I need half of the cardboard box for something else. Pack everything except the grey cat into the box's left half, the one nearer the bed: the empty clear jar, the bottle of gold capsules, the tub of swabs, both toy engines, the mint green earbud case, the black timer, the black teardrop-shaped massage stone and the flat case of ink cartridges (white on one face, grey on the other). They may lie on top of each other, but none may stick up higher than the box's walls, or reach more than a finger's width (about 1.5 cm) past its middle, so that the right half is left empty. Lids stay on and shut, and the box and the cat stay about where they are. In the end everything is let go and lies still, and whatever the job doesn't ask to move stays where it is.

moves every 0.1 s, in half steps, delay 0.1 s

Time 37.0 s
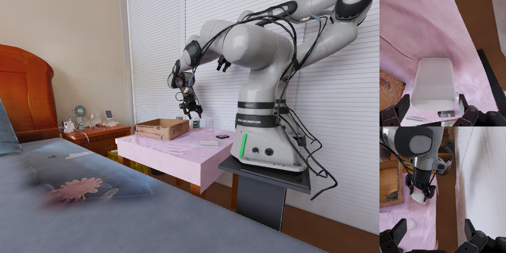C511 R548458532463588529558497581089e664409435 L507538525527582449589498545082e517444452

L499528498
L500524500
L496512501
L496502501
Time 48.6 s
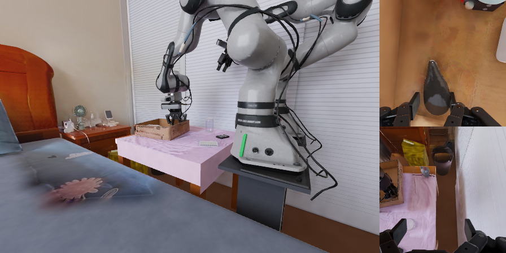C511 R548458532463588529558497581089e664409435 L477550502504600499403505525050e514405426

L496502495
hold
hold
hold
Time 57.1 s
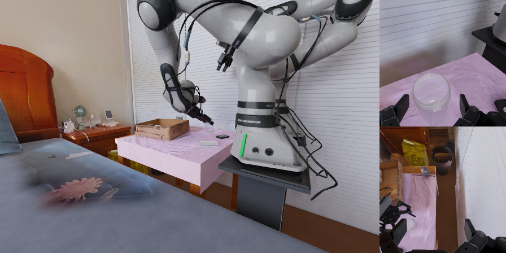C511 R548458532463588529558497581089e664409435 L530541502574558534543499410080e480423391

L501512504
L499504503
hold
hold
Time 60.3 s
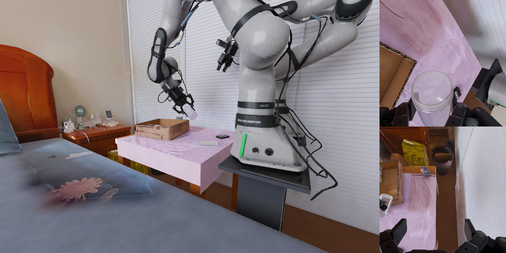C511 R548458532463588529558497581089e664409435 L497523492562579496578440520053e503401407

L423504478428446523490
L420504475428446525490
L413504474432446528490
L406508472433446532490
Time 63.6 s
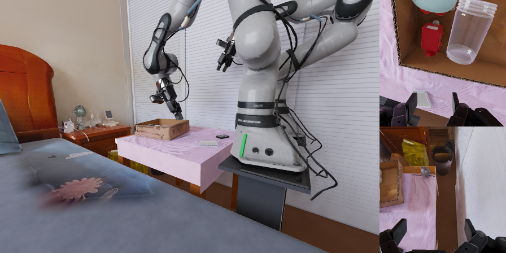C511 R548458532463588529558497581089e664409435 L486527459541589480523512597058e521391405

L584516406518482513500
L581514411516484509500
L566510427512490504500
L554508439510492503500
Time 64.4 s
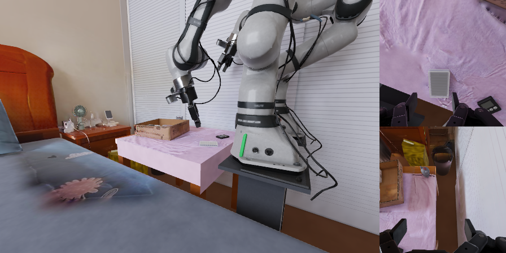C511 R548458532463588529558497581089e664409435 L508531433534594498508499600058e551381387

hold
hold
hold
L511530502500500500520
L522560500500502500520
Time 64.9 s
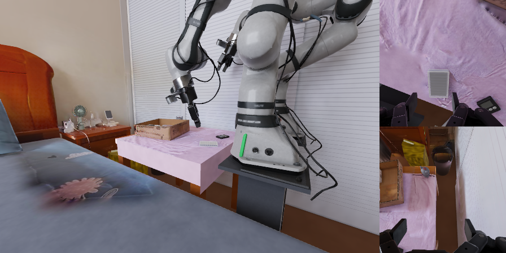C511 R548458532463588529558497581089e664409435 L509531433534594498508499600059e549381388

L528580500500502500516
L524574501500502500506
L519554504
L516544502
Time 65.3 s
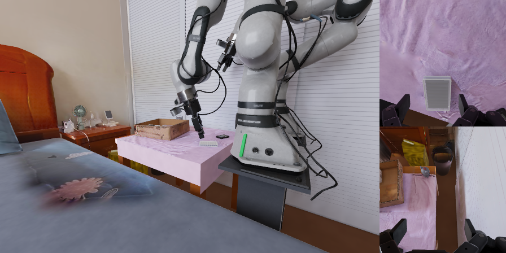C511 R548458532463588529558497581089e664409435 L514546433535594497510500600077e537383396

L511530502
L509522501
L505510502
hold
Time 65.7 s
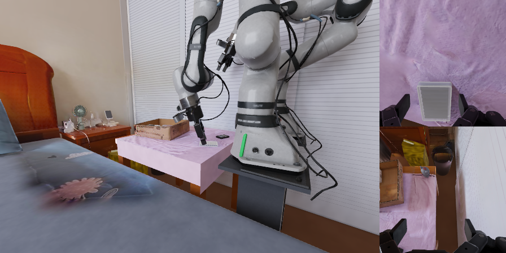C511 R548458532463588529558497581089e664409435 L516552433534594497510500600077e531386400

hold
hold
hold
hold
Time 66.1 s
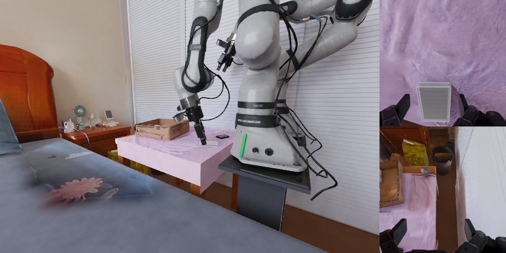C511 R548458532463588529558497581089e664409435 L516552433534594497510500600077e531386401

hold
L499500498500500500460
L500500500500500500460
L500500500500500500460
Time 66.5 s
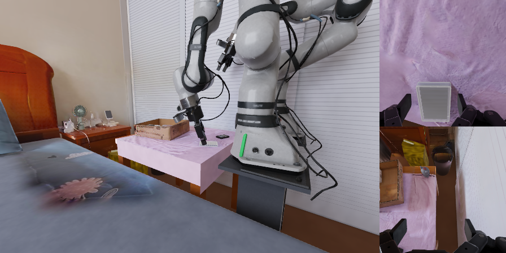C511 R548458532463588529558497581089e664409435 L516552433534594497510500600069e531386400

L500500500500500500460
L498454501500502500460
L498410501500502500460
L484382508500504500460
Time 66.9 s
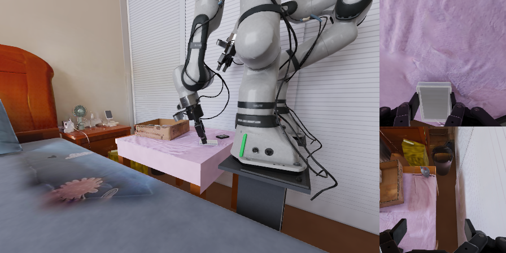C511 R548458532463588529558497581089e664409435 L516547434534594497510499599051e535384398

L472396515500506500460
L475452514
L490490502
L502510493
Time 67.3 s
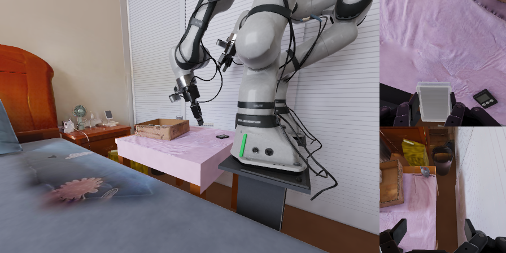C511 R548458532463588529558497581089e664409435 L512529436534594497513499599051e553381387

L499504498
hold
hold
hold
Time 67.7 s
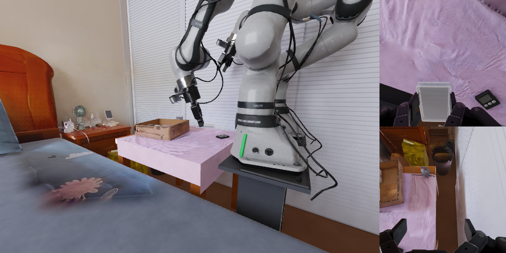C511 R548458532463588529558497581089e664409435 L512530436534594497513499599051e551381387

hold
L471486520498504501490
L444472539498506501490
L411476564497510499490
L399494571499512498490
L393506578499514498490
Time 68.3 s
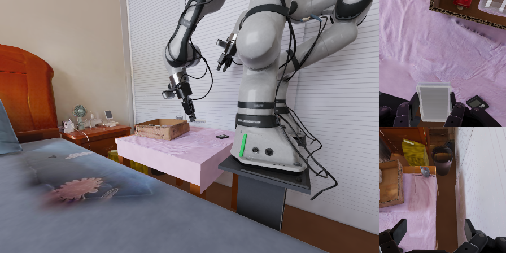C511 R548458532463588529558497581089e664409435 L499526446533594495519499598051e543382392

L392502576497514499490
L394498575497514499490
L394500575497512499490
L394502575497512499490
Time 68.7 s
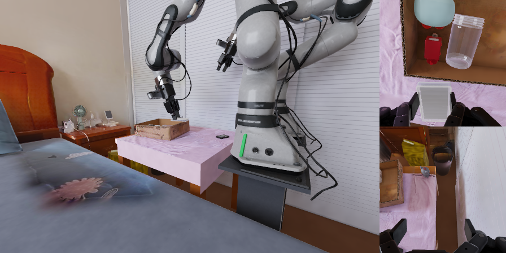C511 R548458532463588529558497581089e664409435 L477527462533594491529499596051e523389402

L393500578498512501490
L395498577499512498490
L396502574499510498490
L408504561497508499490
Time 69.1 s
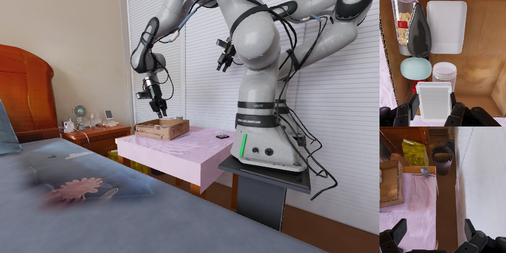C511 R548458532463588529558497581089e664409435 L456527478532594489537498593051e507402412

L422504553498506501490
L439516543
L443530535
L459546522
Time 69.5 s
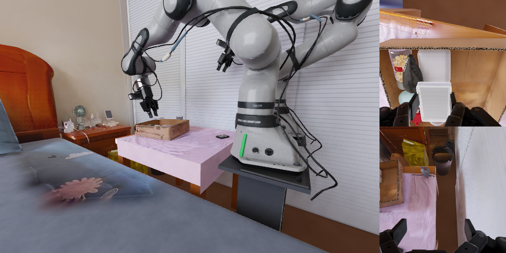C511 R548458532463588529558497581089e664409435 L441529489532594488539499592051e498415420

L472546515
L485532506
L488522502
L491512499
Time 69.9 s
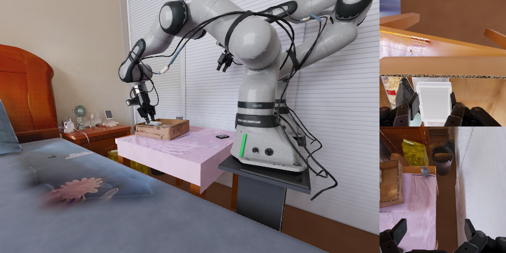C511 R548458532463588529558497581089e664409435 L437537492532594487539499592051e493425424

L493506498
L495502498
L497502497
L497502497
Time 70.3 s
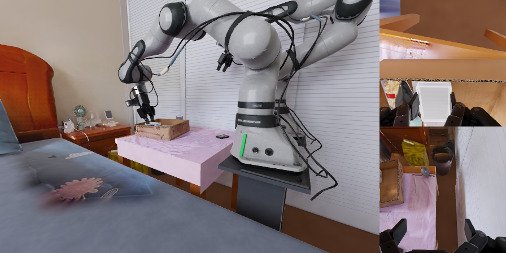C511 R548458532463588529558497581089e664409435 L436538493532594487540499592051e493426424

L497502497
L497502497
L497502499
L497502499
L497502497
L495502498
L497502497
L497502497
L497502497
L497502497498502501514
L497502497498502501505
L501466497500500500505
L506432498
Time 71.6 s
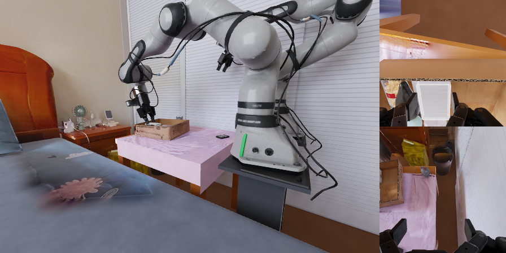C511 R548458532463588529558497581089e664409435 L436537493532594487540499592056e494424424

L548424486497492503500
L589448476496486506500
L620492471497478510500
L617508470497472514500
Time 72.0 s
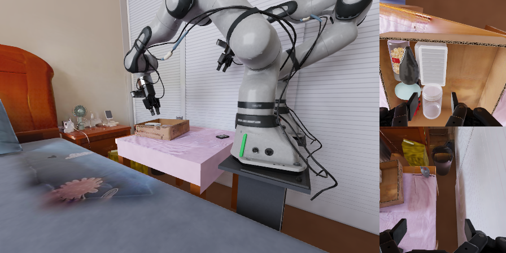C511 R548458532463588529558497581089e664409435 L449524490530594487533502594055e502410420

L617514466498468516500
L622512471498466518500
L623508468498464518500
L623508468498462518500
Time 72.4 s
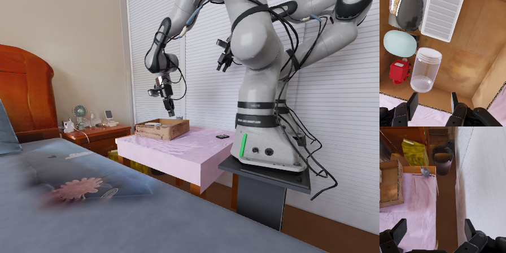C511 R548458532463588529558497581089e664409435 L474526484522597491508507599055e519394412

L620510471500462517500
L620510471500462517500
L622508471501460515500
L622506471501460515500
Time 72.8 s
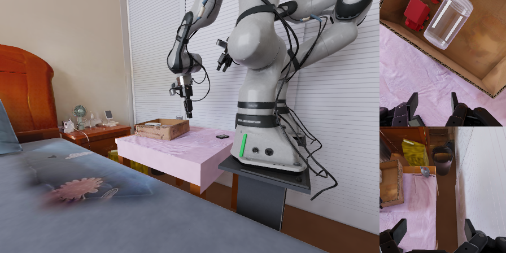C511 R548458532463588529558497581089e664409435 L500528478513599495478508597055e536385403

L619508469503464514500
L620508471503466514500
L616508473504470511500
L610506475504474509500
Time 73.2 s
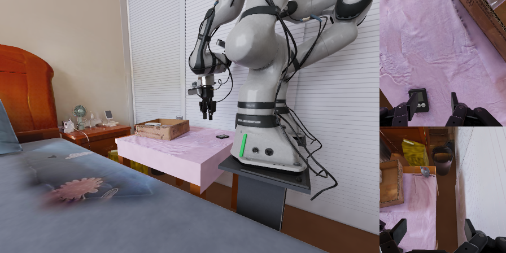C511 R548458532463588529558497581089e664409435 L526529472504600498453503588055e550382394

L588504479503480507500
L573504483502488506500
L536502493503494501500
L510502498
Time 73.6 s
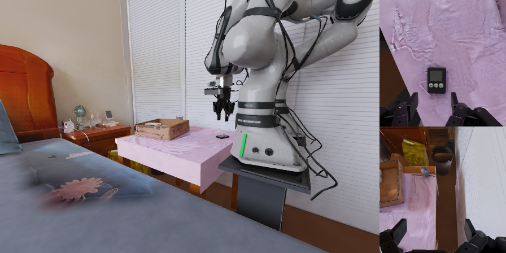C511 R548458532463588529558497581089e664409435 L544530468499600500442499582055e559381388

L492500501
hold
hold
hold
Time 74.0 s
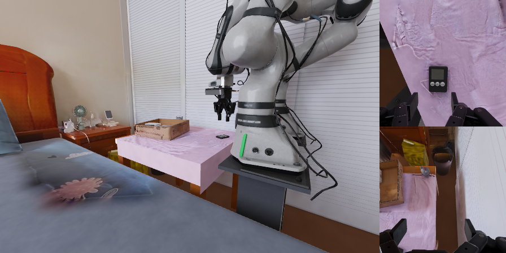C511 R548458532463588529558497581089e664409435 L544530467500600501442499581055e559381388

L498532501500500500516
L498564501500502500516
L496576501500502500512
L495560504
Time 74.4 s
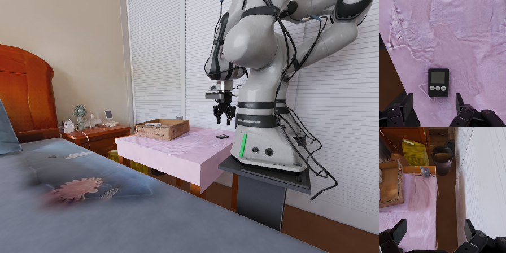C511 R548458532463588529558497581089e664409435 L544538467500600500442500582070e554382395

L495536504
L499532503
L499532503
L499534503
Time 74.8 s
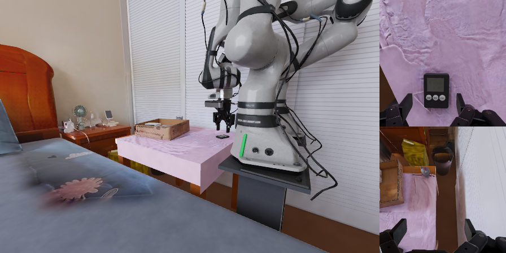C511 R548458532463588529558497581089e664409435 L544547467500600500442500582071e544385407

L499530503
L501526502
L499514503
L499504503
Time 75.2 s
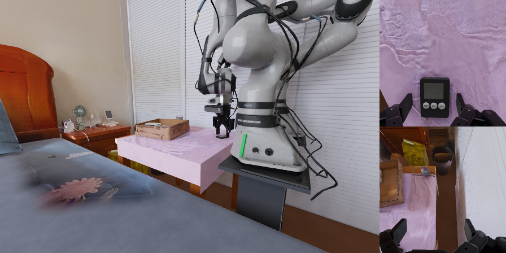C511 R548458532463588529558497581089e664409435 L544552467500600500442500582071e540388414

hold
hold
hold
L499500498500502500460
L499500498500502500460
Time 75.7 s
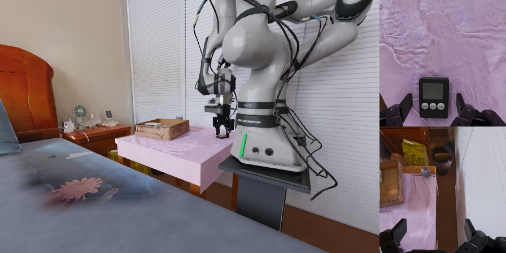C511 R548458532463588529558497581089e664409435 L544553468500600501442499582071e540389415

L499498498500500500460
L500498500500500500460
L498470501500500500460
L496442500500500500460
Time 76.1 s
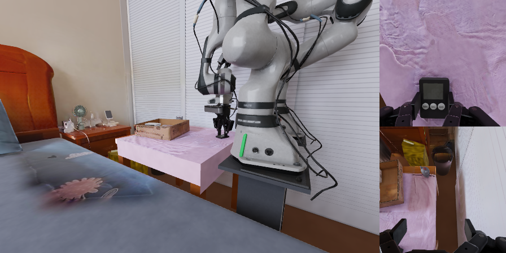C511 R548458532463588529558497581089e664409435 L544552468500600501443499582045e541388412

L474416499499508503460
L466414500498516501460
L447430512499522498490
L425446516499526498490
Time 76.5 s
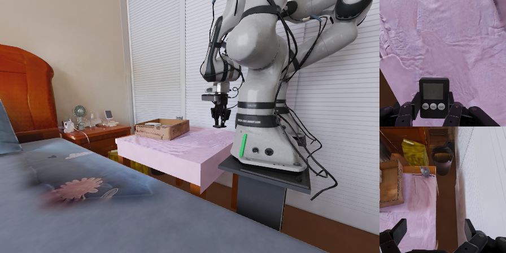C511 R548458532463588529558497581089e664409435 L538536469499600501450498587045e552382398

L446478510499514498490
L484498504
L513506499
L504502500
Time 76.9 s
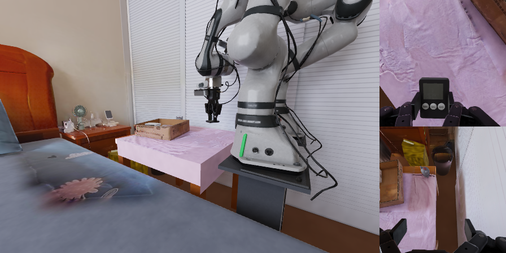C511 R548458532463588529558497581089e664409435 L530531470500600501458499591045e554381394

hold
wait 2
L462496508500512500490
L425490516500522500490
L383490524497532499490
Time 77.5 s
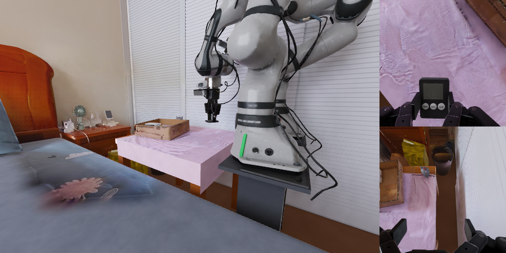C511 R548458532463588529558497581089e664409435 L526530471499600501463498593045e552382395

L376494528497542499490
L373496532499544498490
L372494530500544500490
L371494528498542501490
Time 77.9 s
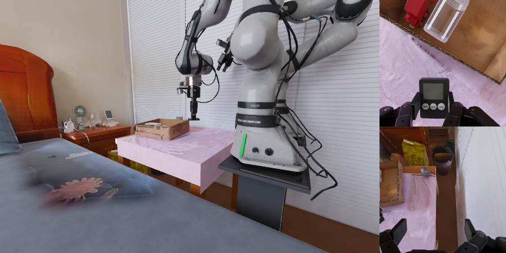C511 R548458532463588529558497581089e664409435 L499529477500600501493499600045e539384400

L372492530497542499490
L372494530499540498490
L370494530499538498490
L373496527497532499490
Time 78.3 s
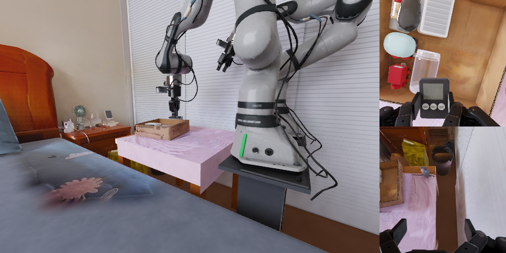C511 R548458532463588529558497581089e664409435 L472527483500600501524499597045e525389406

L375496531497528499490
L390510527500518500490
L407528521500506500490
L444542515
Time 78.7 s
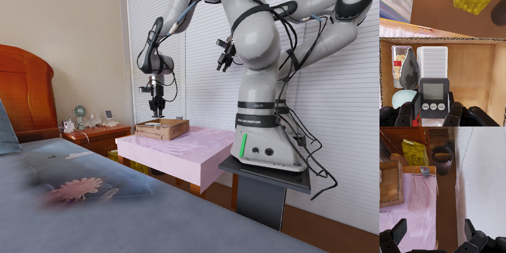C511 R548458532463588529558497581089e664409435 L447528488500600501539499592045e511398411

L465544514
L486532508
L489524504
L494512500
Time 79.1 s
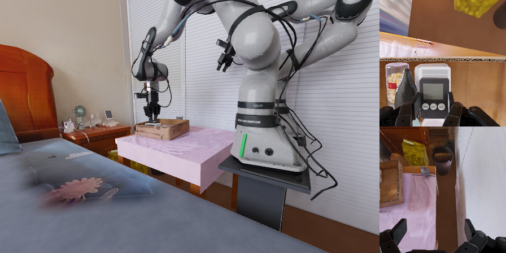C511 R548458532463588529558497581089e664409435 L440536490501600501540499592045e505404415

L496504501
hold
hold
hold
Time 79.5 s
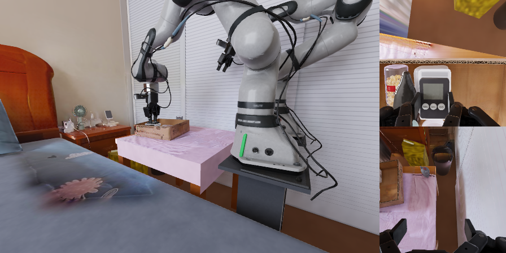C511 R548458532463588529558497581089e664409435 L440537491500600501540499592045e504405415

L499502498498500501514
L499500498498500501505
L506464498500500500505
L512426493
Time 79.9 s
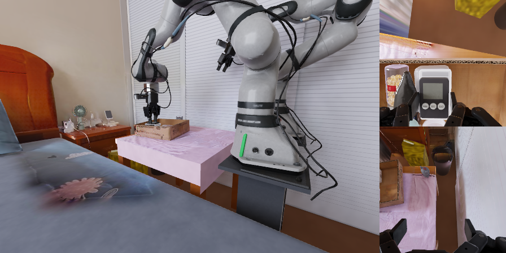C511 R548458532463588529558497581089e664409435 L440537490500600501540499592052e504405415

L548398473
L575402456
L595428446
L594444445
